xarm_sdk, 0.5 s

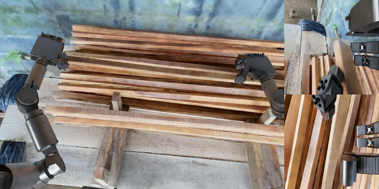R 709 -352 210, 9 18 -98, -94 34 -3, 65, tips -59 -55 143, -77 -129 142, -54 -150 141, -6 -90 64. L 632 507 301, 9 13 -99, 89 44 14, 29, tips -56 89 121, -62 129 122, -34 141 123, -11 105 32. Camera 48 53 1041, 51 6 -86, 12 -99 0
right.set_servo_cartesian([708.5, -351.7, 209.6, -178.4, 11.3, -109.8])
right.set_gripper_position(447)
right.move_thumb(-59.2, -55.3, 143.4)
right.move_index(-76.6, -129.1, 142.5)
right.move_middle(-53.8, -150.0, 141.2)
right.move_ring(-5.6, -89.9, 63.7)
left.set_servo_cartesian([631.6, 507.4, 301.4, 172.1, -4.4, 117.0])
left.set_gripper_position(191)
left.move_thumb(-56.0, 89.4, 121.2)
left.move_index(-62.0, 129.4, 122.0)
left.move_middle(-34.0, 141.4, 123.3)
left.move_ring(-11.1, 104.8, 32.4)

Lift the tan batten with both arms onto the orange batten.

right.set_servo_cartesian([711.6, -351.5, 198.3, -178.4, 11.4, -109.4])
right.set_gripper_position(422)
right.move_thumb(-59.2, -58.1, 141.9)
right.move_index(-74.5, -125.4, 141.0)
right.move_middle(-51.8, -146.2, 140.1)
right.move_ring(-5.6, -90.0, 63.9)
left.set_gripper_position(0)
left.move_thumb(-56.0, 89.4, 121.3)
left.move_index(-61.8, 128.8, 121.7)
left.move_middle(-34.2, 141.9, 123.5)
left.move_ring(-11.1, 104.8, 32.3)
